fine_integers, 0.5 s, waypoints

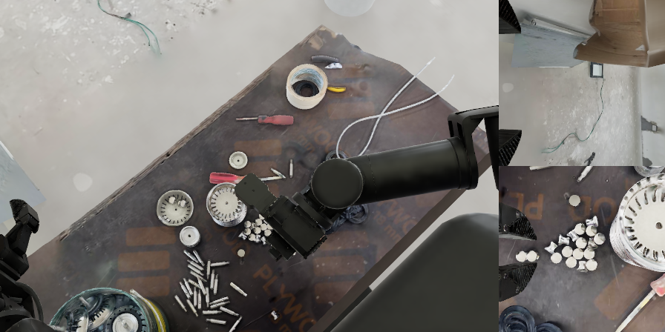R 201 -118 52, 1 1 -100, -2 -100 -1, 27. L 593 230 249, 81 -12 -57, -15 -99 0, 105. Camera 165 29 995, 21 -23 -95, -73 -68 0
20108,-11784,5247,-31342,375,-171,2691,59306,22963,24904,27181,-2003,14223,10520

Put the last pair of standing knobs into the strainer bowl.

18904,-12371,3347,-31412,496,-33,2820,59306,22962,24904,27181,-2003,14223,10520
